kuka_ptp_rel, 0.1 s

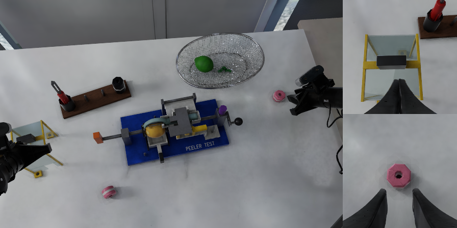R joints -25 125 -88 44 48 -88, 483 -413 78, 50 31 -81, 55 -84 2, 27. L joints 11 76 -48 -5 31 2, 331 367 187, 58 13 -80, 21 -98 0, 0. Camera 84 9 893, 41 -3 -91, -7 -100 0

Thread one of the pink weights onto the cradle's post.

R: PTP_REL {A1 -0.01, A2 0.12, A3 -0.23, A4 -0.11, A5 0.10, A6 0.10}
R: GRIP(27.4)
L: PTP_REL {A1 -0.18, A2 -0.09, A3 0.07, A4 -0.10, A5 -0.11, A6 -0.03}
